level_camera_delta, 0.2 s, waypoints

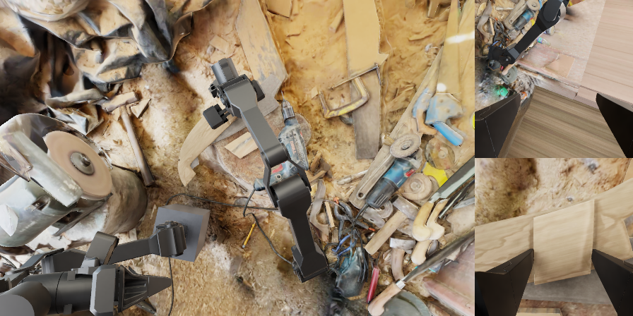R -14 873 264, -9 98 17, 84 -2 54, 61. L -122 481 -148, 96 27 2, 26 -93 26, 86. Camera 903, 0 99 12, 100 0 0

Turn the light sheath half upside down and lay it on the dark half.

R506486491499500501485 L500501500500501500500
